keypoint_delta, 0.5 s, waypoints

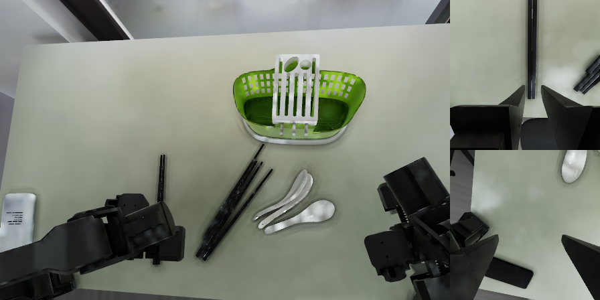R 203 668 -8, 1 100 -1, -25 1 97, 86. L -276 714 -16, -2 100 -1, 100 1 -4, 22. Camera 775, -16 96 23, 99 16 0

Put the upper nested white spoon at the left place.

R500500500500500500500501500 L588493522523497493526503535
